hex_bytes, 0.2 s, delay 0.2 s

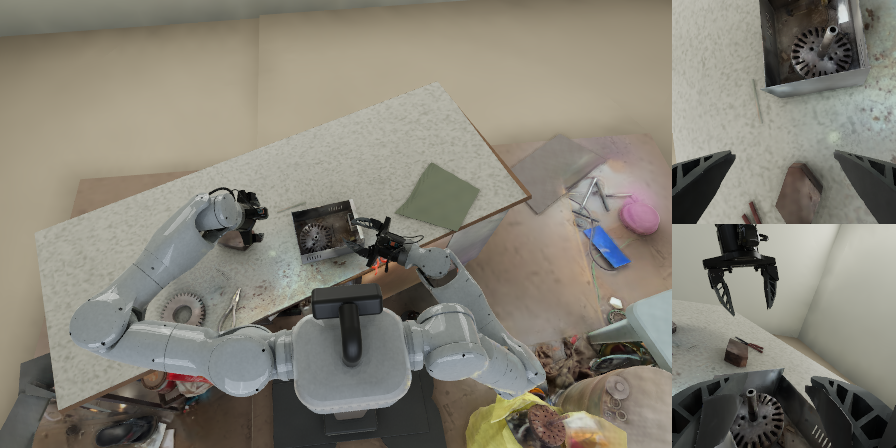R 18 1044 525, -89 9 44, 40 -30 87, 51. L -248 1039 565, 23 89 40, 13 38 -92, 79. Camera 1235, -2 88 47, 100 2 0

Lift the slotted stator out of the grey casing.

8008008008008008005EE9C383E95A7737FC9AD000
